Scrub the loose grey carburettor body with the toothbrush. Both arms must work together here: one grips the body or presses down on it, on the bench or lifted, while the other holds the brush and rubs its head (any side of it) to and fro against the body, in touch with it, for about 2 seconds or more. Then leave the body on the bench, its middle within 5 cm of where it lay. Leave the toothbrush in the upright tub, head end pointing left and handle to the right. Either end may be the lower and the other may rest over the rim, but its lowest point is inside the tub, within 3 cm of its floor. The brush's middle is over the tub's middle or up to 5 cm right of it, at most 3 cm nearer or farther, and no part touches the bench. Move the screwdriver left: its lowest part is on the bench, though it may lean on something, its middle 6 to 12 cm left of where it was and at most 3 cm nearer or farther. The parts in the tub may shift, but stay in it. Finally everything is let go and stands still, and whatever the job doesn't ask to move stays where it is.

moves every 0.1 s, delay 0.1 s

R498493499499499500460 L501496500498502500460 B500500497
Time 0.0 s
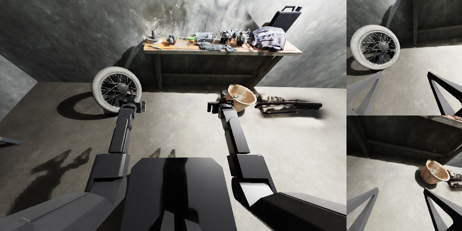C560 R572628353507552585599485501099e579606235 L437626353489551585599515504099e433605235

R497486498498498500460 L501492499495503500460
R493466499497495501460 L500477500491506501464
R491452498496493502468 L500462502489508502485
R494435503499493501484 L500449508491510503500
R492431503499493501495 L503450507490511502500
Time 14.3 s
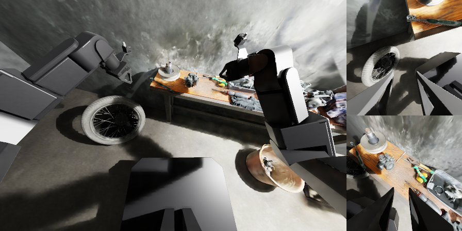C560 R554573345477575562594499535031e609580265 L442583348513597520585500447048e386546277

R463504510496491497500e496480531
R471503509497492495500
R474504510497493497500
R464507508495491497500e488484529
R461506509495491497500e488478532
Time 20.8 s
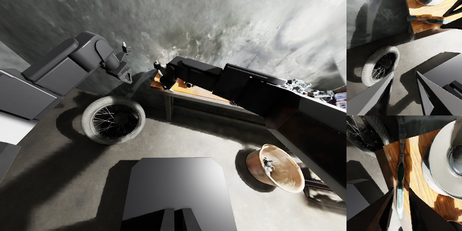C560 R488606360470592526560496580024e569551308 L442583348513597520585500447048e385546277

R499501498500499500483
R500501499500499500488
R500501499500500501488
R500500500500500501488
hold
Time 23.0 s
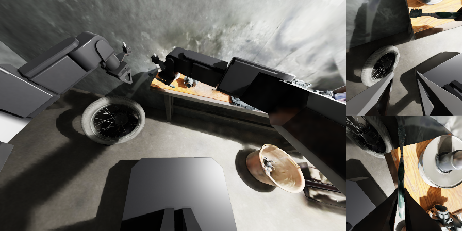C560 R488595357472592529557492582012e572547308 L442584348514597520585499447048e385542277

R519467502511495495490 L496499499
R527472500513495493490
R525481496509496494490 L503502499
R527487500510494493490e525477497 L503502499e498479503
R531489502514492491490e527476495 Le498476504
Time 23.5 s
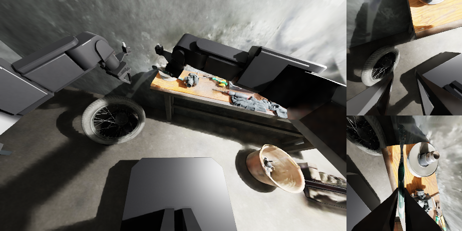C560 R498582356476588541550475583012e583540308 L442584348514597520585499447048e384537278

R539490505516492489490 L494497501
R537493506515493490490
R532495505515492490490 L509503498502500498500
R530494504515491490490 L517503498504500497500e502490505
R530494505513493491490 L529505496505500497500e506494509
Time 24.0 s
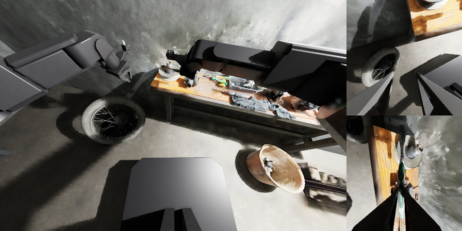C560 R513580359482577561531446578012e595533304 L443583349514596523586500448048e384532279

R529495505512495492490 L535504495506500497500
R522495504510496493490 L537501497507502497500
R520496502508495493490 L545504494506503496500
R521494505511494493490 L545509494506502495500
R524494505510496493490 L546512491505503495500
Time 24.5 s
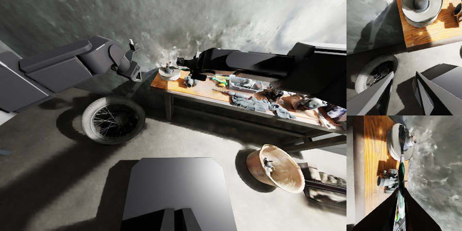C560 R524578361484566573516428568012e604530299 L456582349517591537588503453048e387534283

R526497504509496493490 L546511492506502495500
R523495505511495493490e517497487 L547510492506502495500
R524495504510496493490e517498487 L546511490505502496500
R523498503508496494490 L546512490505502496500
R524501502508495493490 L546512490506502496500
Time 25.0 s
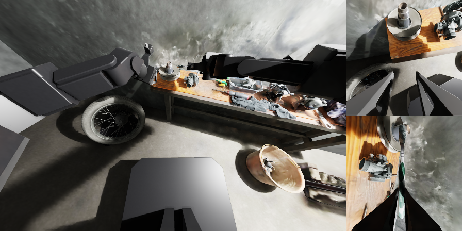C560 R535575364483552584502415553012e612528294 L474584349523583550589502455048e396542289

R524503501508496493490 L544512490505502496500
R525503501508496493490 L545512489505502496500e530525512
R524502501509495493490 L545511491506502496500e533526511
R524504501508496494490 L547513488504502495500
R525504501508497494490 L543510495506501496500
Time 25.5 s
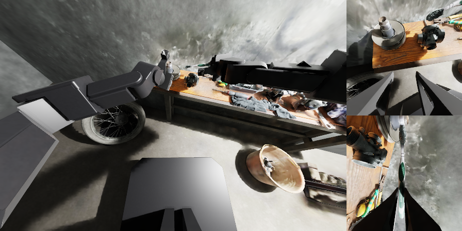C560 R545573366479538590487408536012e619527288 L492586348528574561590502457048e409552295

R527504503509496492490 L544514496505502497500
R526505503508497493490 L539519497503501499500
R527506504506499494490 L531522502
R522507503505499494490 L523521506500500501500
R520505503505499495490e507504491 L518520506e519511502
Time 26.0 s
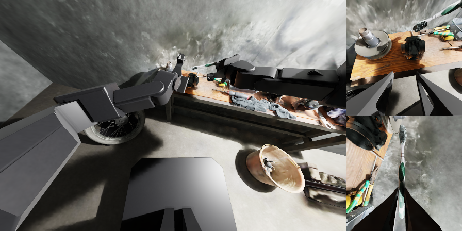C560 R553572366474526593476405520012e624526282 L509588349532566568590500457048e422560298

R518505503503499496490e506504492 L516519503
R517504504502501498490 L515516502499501500500
R513498506504501498490 L511509504
R511499504503501498490 L509509503
R512501503502501498490 L511509503
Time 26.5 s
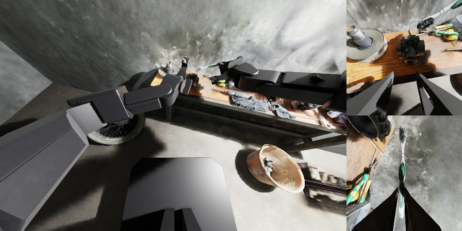C560 R557573367472522594471405513012e626527280 L513593351532566568590501457048e427563299

R513501503502501498490 L512510502
R513502503502501498490 L512510502
R512503503502500497490 L511510502
R510504502 L508509500
R510503502 L507508498
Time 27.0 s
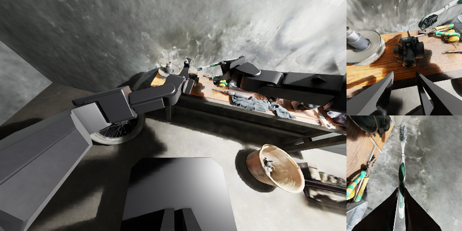C560 R559572367471519594469405509012e627527279 L516595353532566569590501457048e430564299

R507503502 L506507498
R507503502 L506506498
R507503502 L506505498
R507503501 L506505498
R505502501 L505504498
R503502500 L502503499
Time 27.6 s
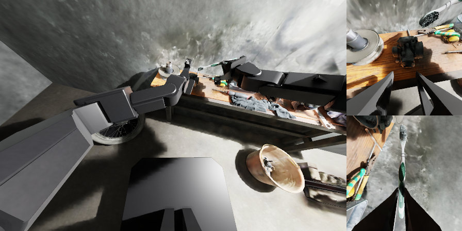C560 R561572368472519594468406509012e627527278 L517595353532566568590500457048e431564299

L501503499
L501502499
hold
hold
hold
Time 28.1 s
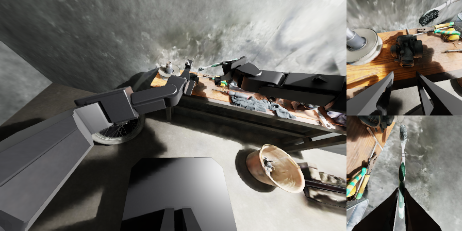C560 R561573368472519594468406510012e627527278 L517596352532566568590501457048e432564299

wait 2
R499501500 L504501501
R498502500 L508503502
R496505500 L509507505500501500500
R493507500 L508509508
R490510499 L502510510
R486511499499500501490 L501508508
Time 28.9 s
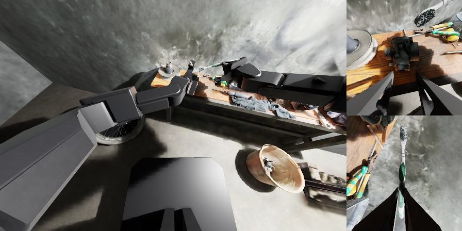C560 R562574368474518595467406509012e627528278 L521598355533566568589501455048e435564300

R482511499 L500506505
R480510499 L500505503
R484511499 L500504501
R488511500 L500502500
R489509500 L499502499
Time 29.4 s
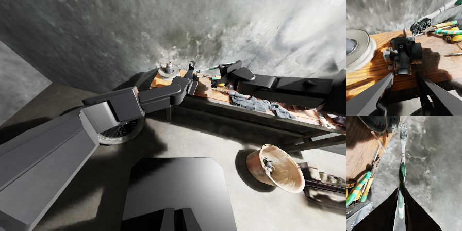C560 R560577368475519595468406510012e625530280 L522600357532566568590502456048e436565300

R489509500 L499502499
R489508500
R490510499
R490510499 L499499500500500500460
R490509500 L499499500500500500460
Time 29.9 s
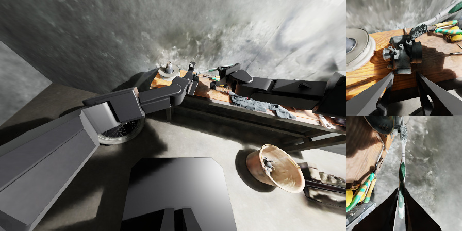C560 R560580368475518595468406510012e624531281 L522601356533566567590501456040e436565300

R489509499 L500500500501500500468
R489507499 L500500500501500500469
R489507498 L500500500500500500469
R489507499 L499500500500500500469
R490507499
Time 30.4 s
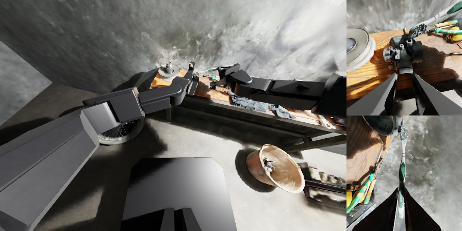C560 R559580368475518595469406509012e624532281 L522601356533566567590501456032e436565300

R491506498
R494505497
R495505497
R496505497
R497505497
R497505498
R488506498
R480507497
R488505497
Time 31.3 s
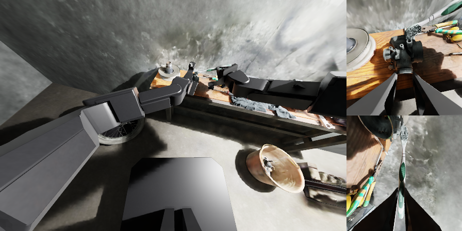C560 R556581368475518595469405509012e623533282 L522601356533566567590501456032e436565300

R505500496
R522493499
R529492499501503499490
R520494502501504499490
R508497504501503499490
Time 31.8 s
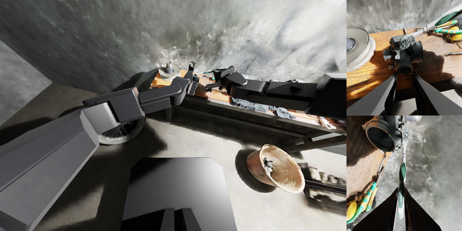C560 R554582366471519594470405510012e622534283 L522601356533566567589501455032e436565300

R499499504501503499490
R494501505
R501499503
R513496502
R523493502
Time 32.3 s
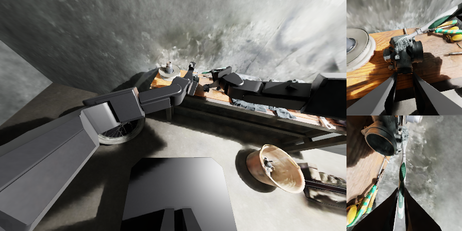C560 R551583367472519594469405510012e621534284 L522601356533566567589501455032e436565300

R531491502502503499490
R522493503502503499490
R510496504501504499490
R500499505501503499490
R493501505e495507504
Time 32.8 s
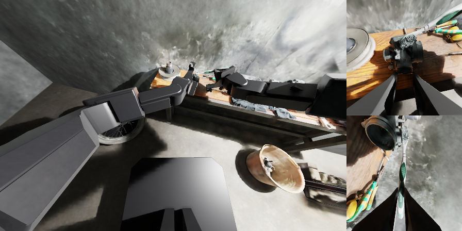C560 R554582366472518594470405509012e623534282 L522601356533566567589501455032e436565300

R501499504e501505498
R514496502
R525492502
R532490502501504499490
R522493503501504499490
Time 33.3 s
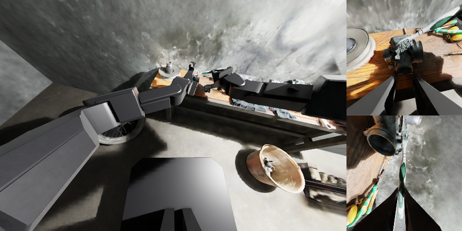C560 R553583366470519593470405509012e622535283 L522601356533566567589501455032e436565300

R509496505501504498490
R501499506501503499490
R494500506
R503498504
R513495502
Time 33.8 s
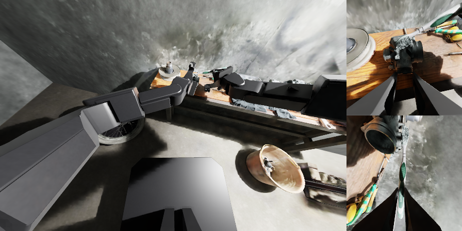C560 R552583367472519594469405510012e622535283 L522601356533566567589501455032e436565300

R523493502
R531491502501504499490
R521493503501504499490
R510496504501504498490
R502498506501504498490
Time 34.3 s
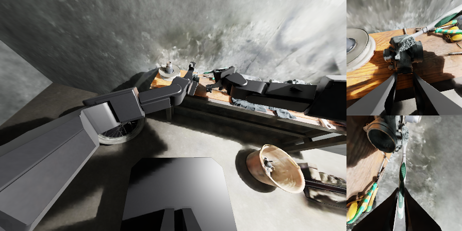C560 R554582366470519594470405509012e623535282 L522601356533566567589501455032e436565300

R495500506
R503498505e501504498
R515495503e508500491
R524495502
R529492503502503500490
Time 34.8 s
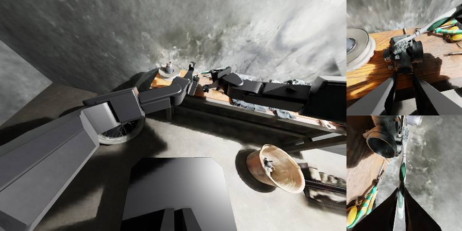C560 R551583366471519594469405510013e622537283 L522601356533566567589501455032e436565300

R529491503502503499490
R525493504501504499490
R518495504501504499490
R513496504501504499490
R510497505501504499490
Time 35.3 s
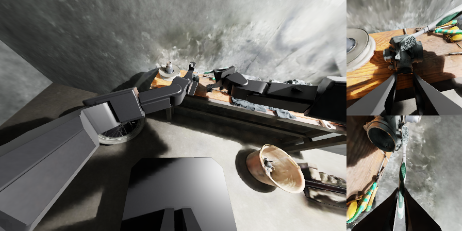C560 R554582366470519594470405509012e624536281 L522601356533566567589501455032e436565300

R506498504501503499490
R505498504
R505498504
R506498503
R506498504
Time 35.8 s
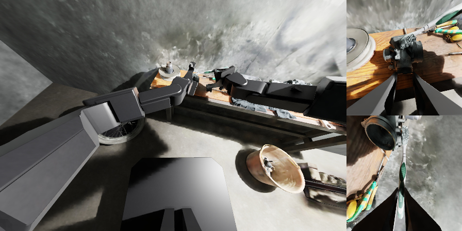C560 R554582366472518594469405509012e623536281 L522601356533566567589501455032e436565300

R506498503
R506498503
R506498503
R505498503
R505499502
R504499502
R503499501
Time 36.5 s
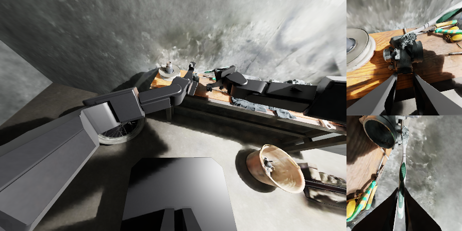C560 R555582367473518594469405509012e623536281 L522601356533566567589501455032e436565300

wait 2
R502495500
R502490500
R507482499497501501490 L500500500500500500517
R511476498496502502490 L501500500500500500517
R520478496492504503490 L500500500500500500515
R520483494488504506490
